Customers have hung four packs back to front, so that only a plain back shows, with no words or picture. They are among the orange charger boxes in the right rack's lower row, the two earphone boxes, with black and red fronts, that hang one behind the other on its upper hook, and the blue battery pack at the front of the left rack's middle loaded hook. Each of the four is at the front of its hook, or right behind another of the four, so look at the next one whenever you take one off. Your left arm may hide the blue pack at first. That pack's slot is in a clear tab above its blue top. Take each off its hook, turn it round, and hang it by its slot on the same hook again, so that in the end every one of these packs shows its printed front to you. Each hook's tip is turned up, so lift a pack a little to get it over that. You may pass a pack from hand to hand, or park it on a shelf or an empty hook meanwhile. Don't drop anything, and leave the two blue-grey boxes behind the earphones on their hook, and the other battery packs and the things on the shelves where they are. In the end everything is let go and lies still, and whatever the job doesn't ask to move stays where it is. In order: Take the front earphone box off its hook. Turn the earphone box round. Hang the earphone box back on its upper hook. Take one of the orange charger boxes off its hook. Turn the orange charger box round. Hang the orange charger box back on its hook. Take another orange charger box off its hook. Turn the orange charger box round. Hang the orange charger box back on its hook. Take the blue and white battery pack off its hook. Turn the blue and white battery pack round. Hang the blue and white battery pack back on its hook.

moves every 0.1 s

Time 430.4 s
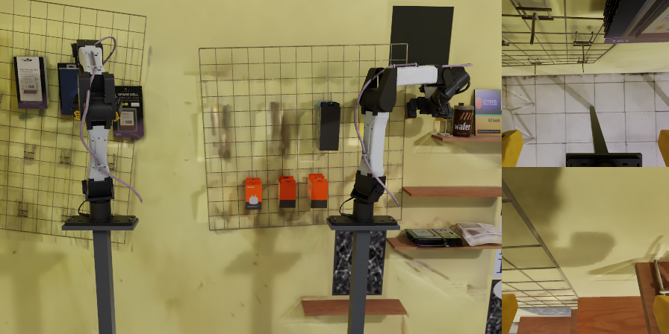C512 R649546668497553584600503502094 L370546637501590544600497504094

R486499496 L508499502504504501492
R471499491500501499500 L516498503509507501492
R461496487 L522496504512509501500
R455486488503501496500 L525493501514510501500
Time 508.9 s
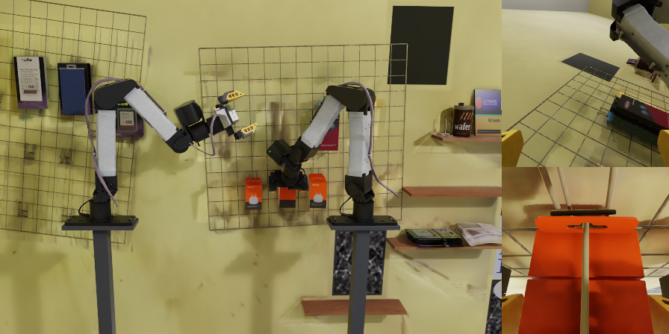C512 R529613664498564577600498504082 L496532619591461515542589479093

R501500498
R501500498
hold
hold
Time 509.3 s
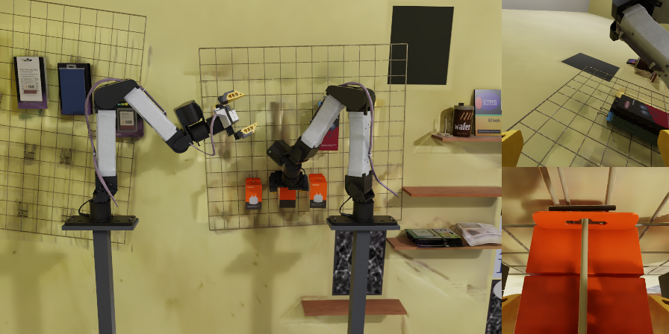C512 R529614663499565576600498504082 L496532619591461515542589479093

hold
R500498499
R500498500
hold
hold
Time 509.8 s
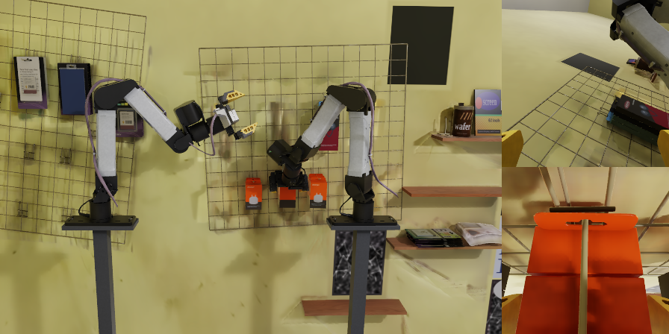C512 R529613663498565576600498504082 L496532619591461515542589479093

R500500499500500500462
R500500499500500500462
R500500499500500500483
R500500500500500500490
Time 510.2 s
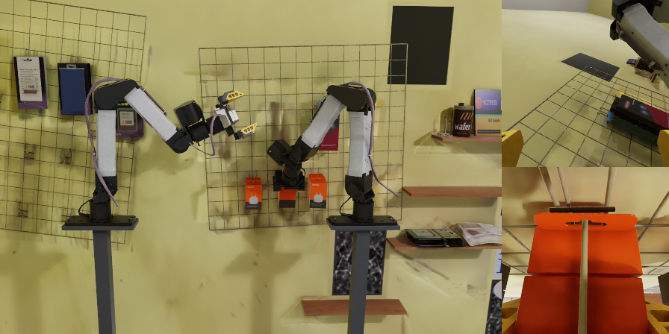C512 R529613663498565576600498504055 L496532619591461515542589479093

R500500500500500500490
R500500500500501500490
R500496500
R500491500
R499491501
R496491503
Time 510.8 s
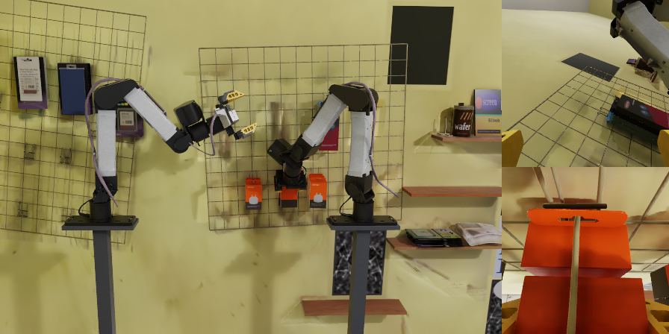C512 R531612662500566575600496504055 L496532619591461515542589479093

R495493503502500503490
R496495503
R497495502
R497496502
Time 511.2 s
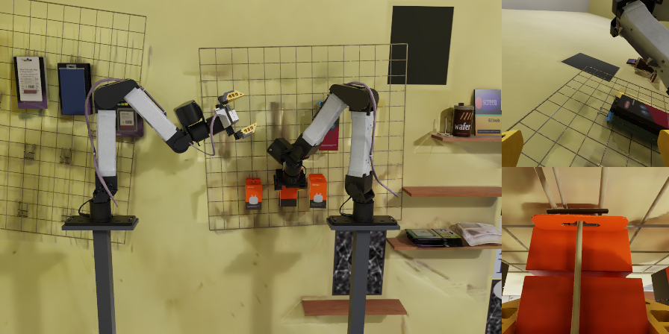C512 R530612662499565576600497504055 L496532619591461515542589479093

R497496502
R497497502
R498498502
R498498501
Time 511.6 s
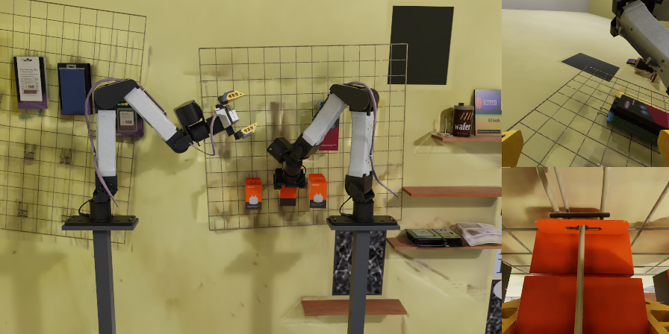C512 R530611663498565576600498504055 L496532619591461515542589479093

R499499501
R499499498
R500499494
R501499495
R502499492
R501499490
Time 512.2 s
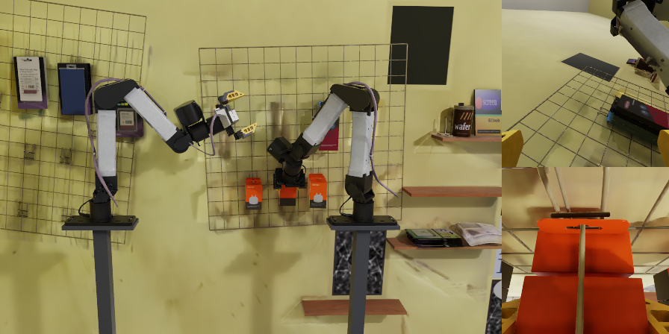C512 R530611662498565576600498504055 L496532619591461515542589479093

R502499488
R502499490
R504498489
R505499488
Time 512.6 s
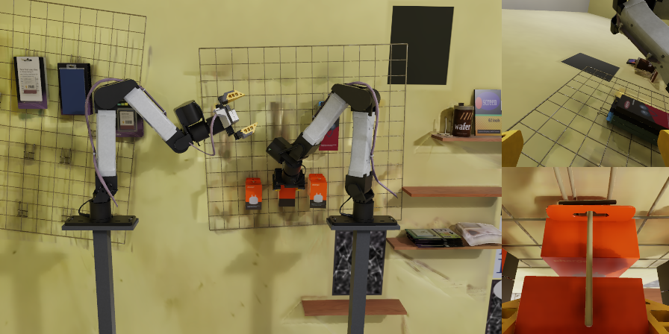C512 R529611660497566575600499505055 L496532619591461515542589479093

R506499487502502498490
R507499490502502498490
R507498493503502498490
R508499496503502498490
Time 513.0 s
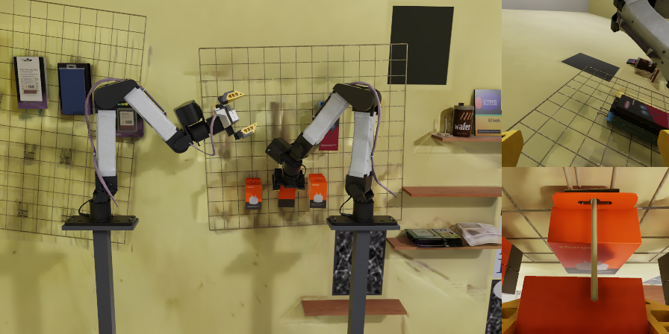C512 R528611657497566575600500505055 L496532619591461515542589479093

R508499496503502498490
R508499496503502498490
R508500496503502497490
R507499498503502498490
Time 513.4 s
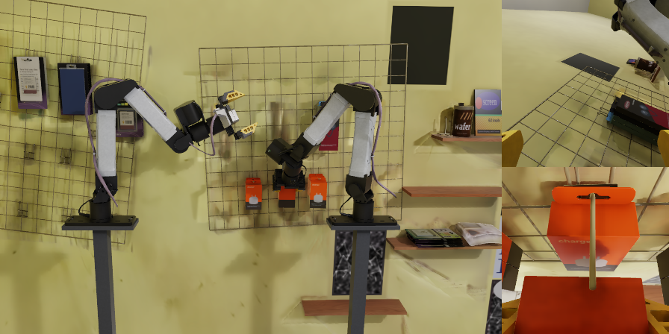C512 R529611656497566575600499505055 L496532619591461515542589479093

R507499500502502498490
R506499501
R505499502
R505499502
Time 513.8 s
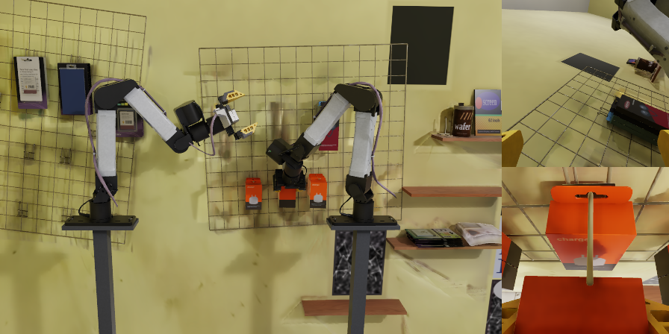C512 R529611656497565576600499505055 L496532619591461515542589479093

R505498487
R505497472
R502496477
R494495483501496509490
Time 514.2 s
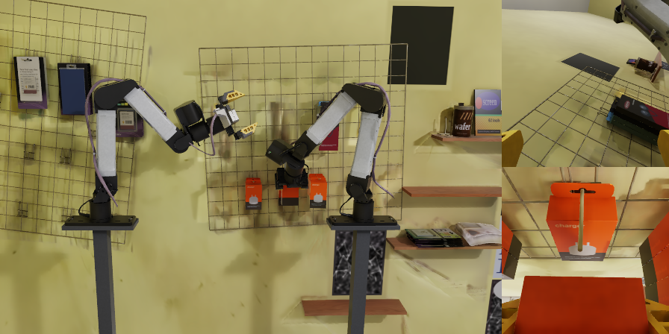C512 R531607651499561579600498503055 L496532619591461515542589479093

R494495484501490512490
R490488483502484514490
R486483484502480513490
R483482484502477510490
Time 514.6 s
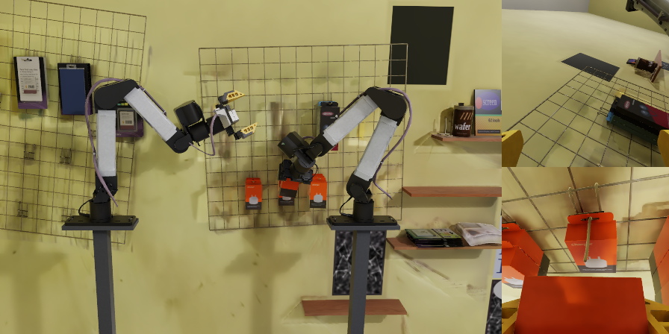C512 R531598649482550585598518511055 L496532619591461515542589479093

R479482483501474509490
R477482483502472508490
R475481483503471507490
R474480483504470507490
